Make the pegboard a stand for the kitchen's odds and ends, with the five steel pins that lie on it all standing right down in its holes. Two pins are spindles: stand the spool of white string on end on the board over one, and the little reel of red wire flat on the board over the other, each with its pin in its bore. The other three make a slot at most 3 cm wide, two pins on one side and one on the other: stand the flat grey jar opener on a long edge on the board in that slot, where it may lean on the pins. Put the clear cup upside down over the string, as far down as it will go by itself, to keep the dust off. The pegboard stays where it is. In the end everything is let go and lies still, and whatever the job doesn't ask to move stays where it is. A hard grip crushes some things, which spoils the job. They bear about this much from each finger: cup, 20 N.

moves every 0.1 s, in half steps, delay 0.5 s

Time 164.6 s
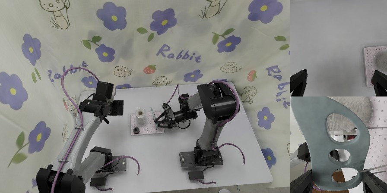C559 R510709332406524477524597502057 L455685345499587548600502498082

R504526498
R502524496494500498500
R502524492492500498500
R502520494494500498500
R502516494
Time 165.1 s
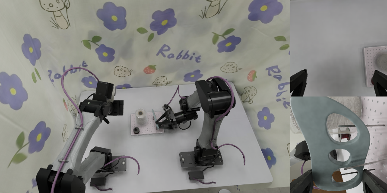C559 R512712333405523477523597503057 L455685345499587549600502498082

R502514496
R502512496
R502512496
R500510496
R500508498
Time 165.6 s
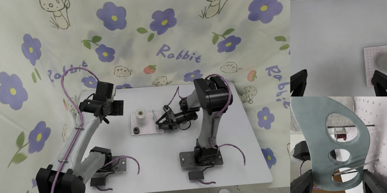C559 R512713333405523476523597501057 L455685345499587549600502498082

R500506498
R500504496
R500504496
R502502494
R502502494
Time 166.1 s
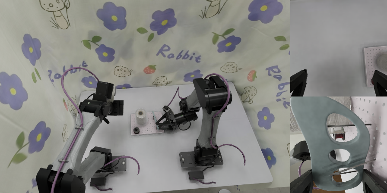C559 R512714333405523476523597502057 L455685345499587549600502498082

R500502494
R500502496
hold
hold
hold
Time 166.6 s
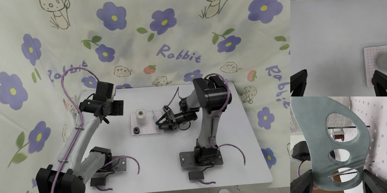C559 R512714333405523477523597502057 L455685345499587549600502498082

R500498500500500500514
R500496500500500500507
hold
R504504500502500494500
R506502504
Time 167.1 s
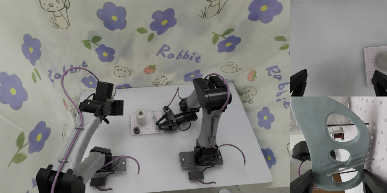C559 R512714332405522476523597500059 L455685345499587549600502498082

R508502506502502496500
R509502509502504496500
R511500511504506498500
R511500513504506498500
R511500515504506498500
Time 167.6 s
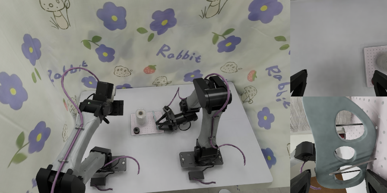C559 R512714332405521477522597499064 L455685345499587549600502498082

R517496519502510498500
R523490523502514498500
R534478530500520498506
R540464535498524500506
R552444541496530502524
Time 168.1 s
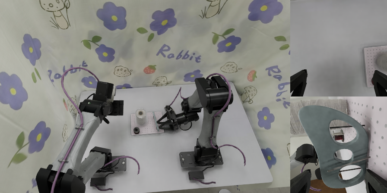C559 R514714334404522481523597497063 L455685345499587549600502498082

R557432544494534502521
R544442535498524502511
R527458524502514500500
R511474515502506500500
R509478511504504500500
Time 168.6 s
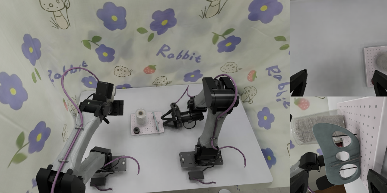C559 R521711340403523495523597493079 L455685345499587549600502498082

R511478515508506501500
R513478517508506501500
R509480515510504501500
R505482512508502501500
R501482510508500501500
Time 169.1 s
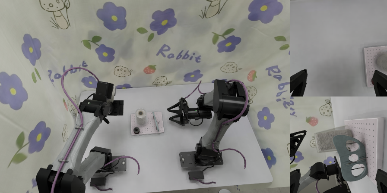C559 R527705345403523507522597489089 L455685345499587549600502498082

R501484510508500501500
R501484510508500501500
R501484510510500501500
R501486508508500501500
R500490504
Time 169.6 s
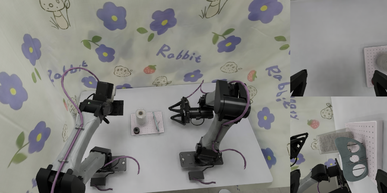C559 R529704346403523509522597488089 L455685345499587549600502498082

R500494502
hold
hold
hold
hold
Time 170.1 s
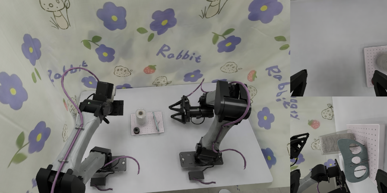C559 R529703347403523510523597491089 L455685345499587549600502498082

hold
hold
hold
hold
hold
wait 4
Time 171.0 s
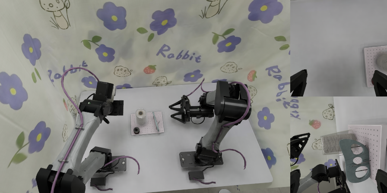C559 R529702347403523510522597492089 L455685345499587549600502498082

done
